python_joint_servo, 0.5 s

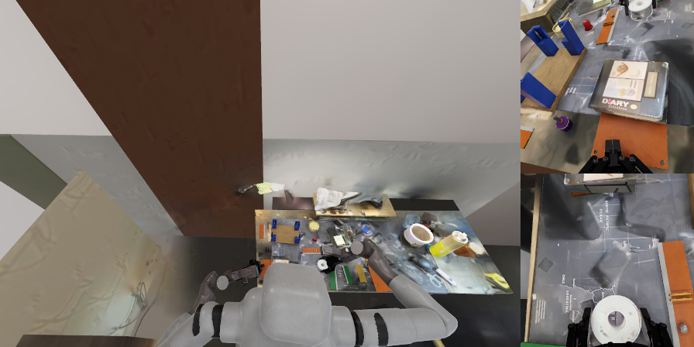R joints 20 74 -46 -102 19 10 61, 304 -247 20, -5 53 -85, 100 -2 -7, 57. L joints 31 42 14 -117 8 -4 -32, 286 80 29, 42 -78 -47, -90 -29 -33, 0. Camera -63 66 1197, 65 3 -76, 4 -100 -1
right.servo_j([0.351, 1.292, -0.809, -1.778, 0.325, 0.168, 1.063])
right.gripper.move(0.057)
left.servo_j([0.533, 0.727, 0.251, -2.039, 0.142, -0.077, -0.557])
left.gripper.move(0.000)

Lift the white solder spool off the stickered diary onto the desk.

right.servo_j([0.345, 1.290, -0.808, -1.776, 0.327, 0.170, 1.054])
right.gripper.move(0.070)
